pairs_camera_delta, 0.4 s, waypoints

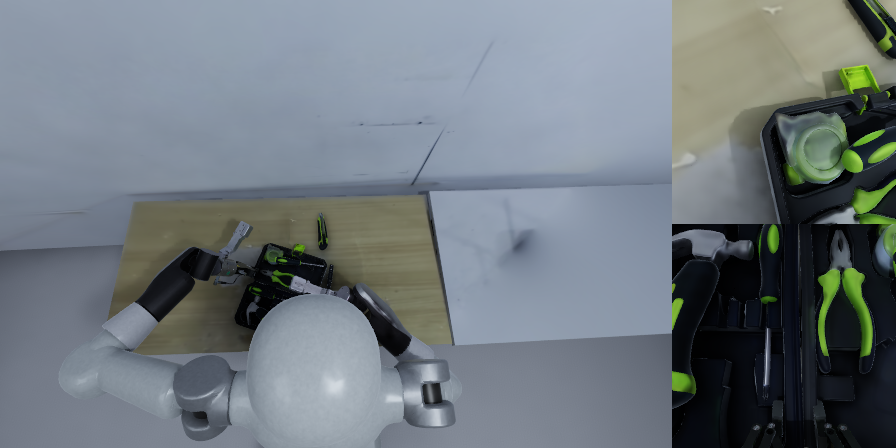R -109 262 1134, -62 15 77, 30 -86 41, 24. L -300 168 1177, 34 18 92, 85 36 -39, 10. Camera 1193, 1 -41 -91

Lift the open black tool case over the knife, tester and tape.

R: position x=+53 y=-34 z=-38 rotation rx=+0.9 ry=-1.3 rz=-2.2 grip=-24 | L: position x=+48 y=-28 z=-43 rotation rx=+1.1 ry=-0.9 rz=-2.5 grip=-10
